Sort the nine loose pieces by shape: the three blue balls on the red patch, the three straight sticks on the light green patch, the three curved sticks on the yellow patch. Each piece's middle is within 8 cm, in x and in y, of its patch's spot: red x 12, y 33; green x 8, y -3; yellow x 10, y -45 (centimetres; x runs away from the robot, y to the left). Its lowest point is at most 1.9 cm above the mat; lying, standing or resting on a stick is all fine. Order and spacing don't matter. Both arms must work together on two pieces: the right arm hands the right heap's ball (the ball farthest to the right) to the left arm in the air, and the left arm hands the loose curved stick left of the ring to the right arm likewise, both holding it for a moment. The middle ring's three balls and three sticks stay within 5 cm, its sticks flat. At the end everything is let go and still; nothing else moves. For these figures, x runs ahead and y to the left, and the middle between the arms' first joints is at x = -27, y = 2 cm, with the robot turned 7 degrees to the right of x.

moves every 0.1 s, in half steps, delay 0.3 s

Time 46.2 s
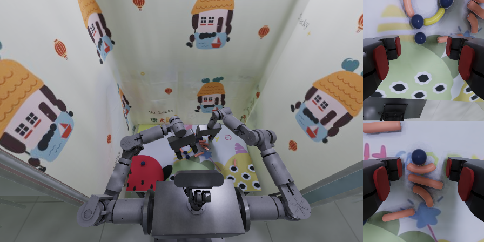C550 R546782431496597524599500516106e586653349 L509768389520598506595479525106e429667349

hold
R500502500
R500502500
R499504502
R499504502
R500504500
R500504500
hold
R500504500
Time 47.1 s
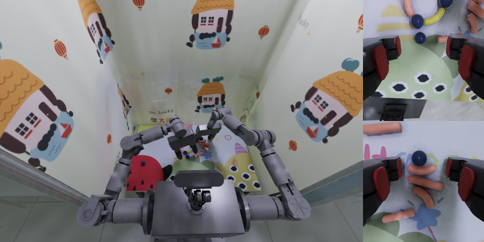C550 R546782432496597525599500516106e586654349 L510768389520598506595479525106e429667349

R499504502
hold
R502502501
R502504501
R500504500
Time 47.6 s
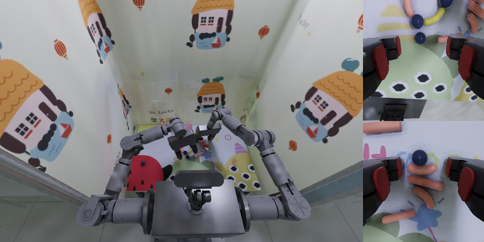C550 R545783432496597524599501516106e586655349 L510768389520598506595479525106e429667349

R499504502
hold
R500504500
R500504500
R500504500
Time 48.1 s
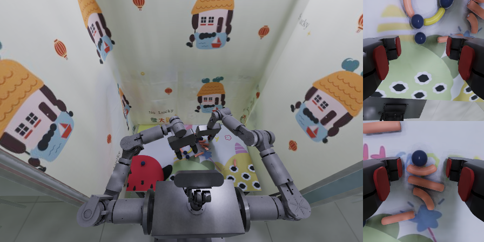C550 R545784432496597524599501516106e586655350 L510768389520598506595479525106e429667349

R502504501
R500500500
R500500500
R501500498
R501498498
hold
